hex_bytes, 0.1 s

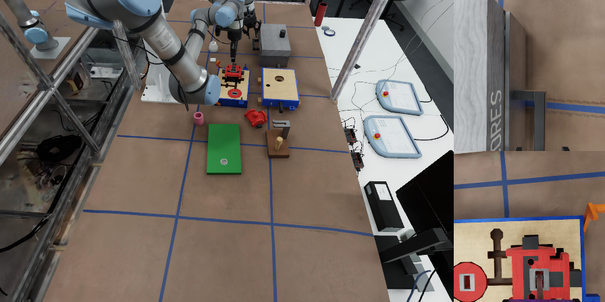R 47 795 1204, 0 100 0, 13 0 99, 65. L 181 870 1559, 24 97 -1, -97 24 4, 42. Camera 986, 1 82 58, 100 -1 0

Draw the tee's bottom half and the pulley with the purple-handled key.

800800800800800800B9A800800800800800800866
